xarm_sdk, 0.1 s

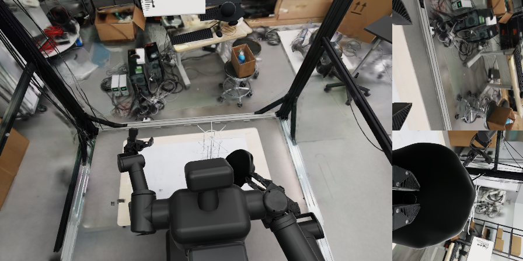R 206 -235 358, 75 61 -24, 65 -73 18, 21. L 587 338 190, 79 -21 -57, -26 -97 -1, 108. Camera -187 37 1452, 53 -2 -85, -8 -100 -2
right.set_servo_cartesian([205.7, -235.1, 357.5, 142.8, -72.3, 77.5])
right.set_gripper_position(168)
left.set_servo_cartesian([586.7, 338.1, 190.0, -179.2, -55.0, -15.5])
left.set_gripper_position(850)

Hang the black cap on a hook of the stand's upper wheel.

right.set_servo_cartesian([205.1, -233.2, 356.5, 142.8, -72.1, 78.0])
right.set_gripper_position(0)
